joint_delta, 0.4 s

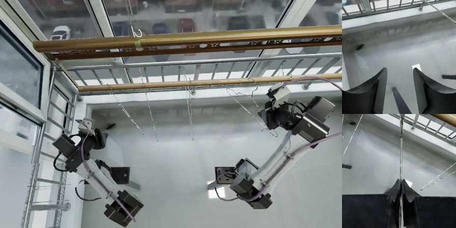R joints -42 60 83 -88 -50 -61, 192 -336 300, 71 38 -59, 49 -87 2, 2. L joints 49 28 22 -48 52 39, 177 329 99, 84 -25 -49, -22 -97 12, 42. Camera -119 -6 1031, 39 1 -92, 0 -100 -1

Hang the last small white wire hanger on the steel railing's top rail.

R619460435497436490498 L317455551522517358501
